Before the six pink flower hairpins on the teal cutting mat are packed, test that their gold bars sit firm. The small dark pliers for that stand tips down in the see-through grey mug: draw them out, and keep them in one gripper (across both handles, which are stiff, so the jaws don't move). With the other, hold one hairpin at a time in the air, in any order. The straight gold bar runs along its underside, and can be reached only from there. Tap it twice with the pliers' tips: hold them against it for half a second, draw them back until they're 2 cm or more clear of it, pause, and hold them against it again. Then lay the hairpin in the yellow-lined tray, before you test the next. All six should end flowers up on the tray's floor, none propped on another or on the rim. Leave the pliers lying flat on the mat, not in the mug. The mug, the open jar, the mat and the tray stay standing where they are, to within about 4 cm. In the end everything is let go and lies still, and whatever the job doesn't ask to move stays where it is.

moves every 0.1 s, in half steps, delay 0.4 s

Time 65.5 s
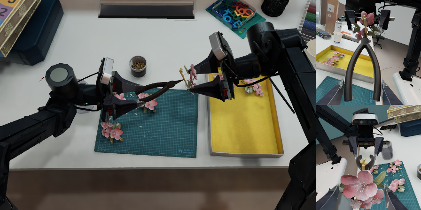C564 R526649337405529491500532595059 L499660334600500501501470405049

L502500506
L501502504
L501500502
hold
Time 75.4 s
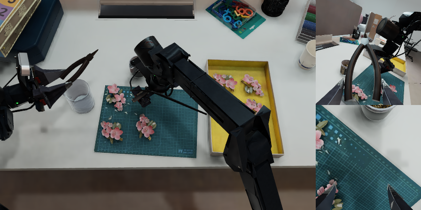C564 R505697354487597519581499558068 L450664348591501541540470413049

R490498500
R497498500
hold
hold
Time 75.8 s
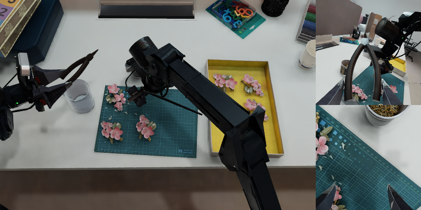C564 R502697354487597520582499558068 L450664348591501541540470413049

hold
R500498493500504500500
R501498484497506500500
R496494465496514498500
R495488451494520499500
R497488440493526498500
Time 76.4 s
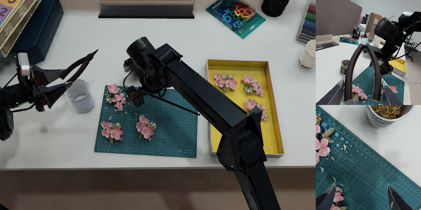C564 R502697354488597520582498557068 L450664348591501541540470413049

R499490443492526496500
R501490452493524498500
R502492469496516498500
R502492476497514500500
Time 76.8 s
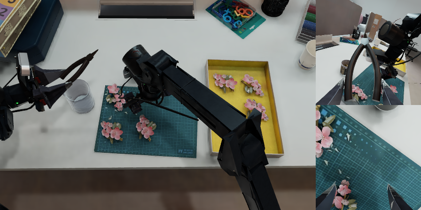C564 R501698345492598517588499548068 L450664348591501541540470413049

R502492476499512498500
R501492474499512498500
R500492480499510498500
R502492483497508500500
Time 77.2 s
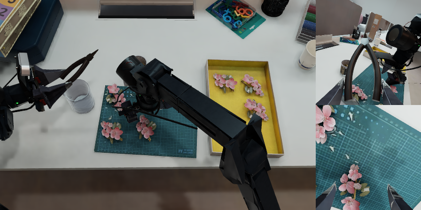C564 R501698338496599514593498537068 L450664348591501541540470413049

R503492488499506498500
R502492486499506498500
R500492483499506498500
R501492484
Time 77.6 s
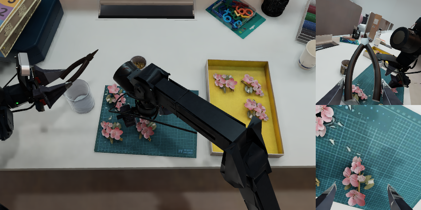C564 R501698334498599512595498532068 L450664348591501541540470413049

R501492492
R503492498
R503492500
R503492500
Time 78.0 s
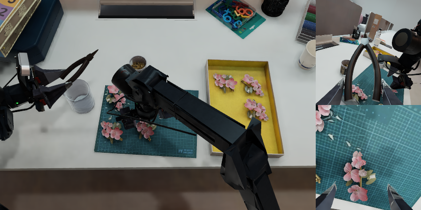C564 R501698331500599511596497528068 L450664348591501541540470413049

R503492500
R502492499
R502494499
hold
hold
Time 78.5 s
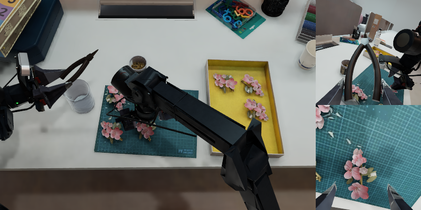C564 R501697331500599511596497528068 L450664348591501541540470413049

hold
R500510500
R498520501
R495530504501498502500
R495534504
R495532504501496502500
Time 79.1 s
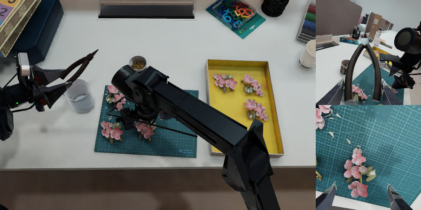C564 R501697331500599511596497528068 L450664348591501541540470413049

R494524505
R495520504
R497522502
R497522502
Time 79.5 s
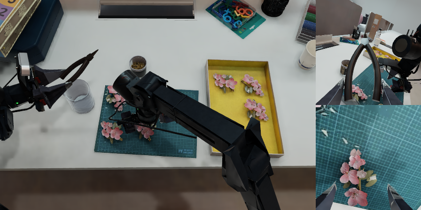C564 R501702331500599511596497528068 L450664348591501541540470413049

R497522502
R498522501
R498520501
R497516502497498500477
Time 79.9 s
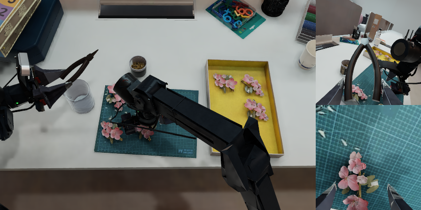C564 R501705331499599512596497529068 L450664348591501541540470413049

R498512504497498500477
R498508501497498500487
R498508501500498500488
R498508501500498500488
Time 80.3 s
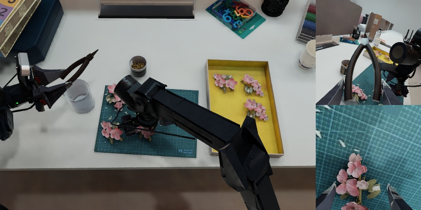C564 R501707331499599512596498529064 L450664348591501541540470413049

R500508503
R498508501
R498508501
R498506501
R498506501
